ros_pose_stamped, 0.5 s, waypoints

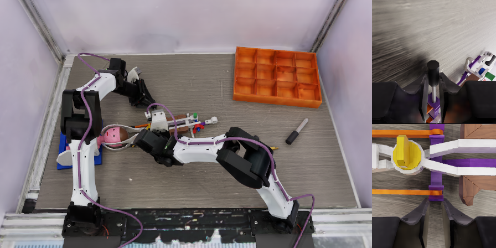R 292 97 24, 74 16 -65, 21 -98 0, 18. L 465 135 20, 16 -69 -71, 13 -69 71, 14. Camera -162 -9 962, 49 1 -87, -1 -100 -2
right_pose: {position: {x: 0.2916, y: 0.0969, z: 0.0237}, orientation: {x: -0.903, y: -0.098, z: -0.415, w: 0.044}}
right_gripper: {position: 0.0178}
left_pose: {position: {x: 0.4652, y: 0.1352, z: 0.0201}, orientation: {x: 0.919, y: 0.093, z: 0.049, w: 0.380}}
left_gripper: {position: 0.0137}

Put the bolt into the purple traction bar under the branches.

right_pose: {position: {x: 0.2918, y: 0.0979, z: 0.0246}, orientation: {x: -0.902, y: -0.097, z: -0.419, w: 0.045}}
right_gripper: {position: 0.0000}
left_pose: {position: {x: 0.4598, y: 0.1349, z: 0.0170}, orientation: {x: 0.918, y: 0.098, z: 0.037, w: 0.382}}
left_gripper: {position: 0.0000}
